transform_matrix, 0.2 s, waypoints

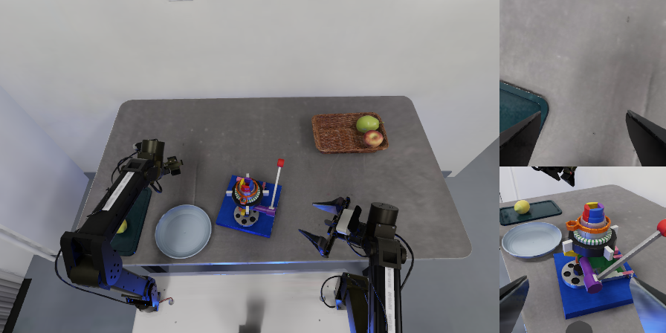R 173 -183 245, 47 82 -32, 87 -50 0, 83. L 388 294 170, 54 21 -82, 31 -95 -4, 70. Camera -121 -34 986, 53 2 -85, -1 -100 -3
right matrix: 0.161 0.866 0.473 0.173 0.279 -0.500 0.820 -0.183 0.947 0.000 -0.322 0.245; gripper: 0.083
left matrix: 0.783 0.312 0.539 0.388 0.235 -0.949 0.209 0.294 0.576 -0.037 -0.816 0.170; gripper: 0.070

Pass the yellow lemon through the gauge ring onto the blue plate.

right matrix: 0.162 0.865 0.474 0.174 0.279 -0.501 0.819 -0.183 0.947 0.000 -0.323 0.245; gripper: 0.084
left matrix: 0.775 0.359 0.520 0.371 0.279 -0.933 0.228 0.324 0.567 -0.032 -0.823 0.160; gripper: 0.071
